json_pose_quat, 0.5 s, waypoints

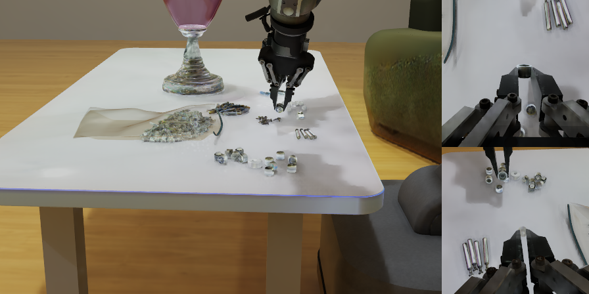R 264 62 91, 17 80 -58, 98 -10 15, 8. L 258 183 83, 7 -47 -88, -99 9 -13, 14. Camera 286 1347 365, 6 -95 -30, -100 -7 0
{"right": {"position": [0.264, 0.062, 0.091], "rotation": [0.255, -0.636, -0.621, -0.382], "gripper": 0.008}, "left": {"position": [0.258, 0.183, 0.083], "rotation": [0.133, 0.644, -0.725, 0.205], "gripper": 0.014}}

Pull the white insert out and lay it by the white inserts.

{"right": {"position": [0.253, -0.072, 0.075], "rotation": [0.158, -0.715, -0.642, -0.228], "gripper": 0.000}, "left": {"position": [0.223, 0.239, 0.057], "rotation": [0.070, 0.685, -0.720, 0.081], "gripper": 0.000}}
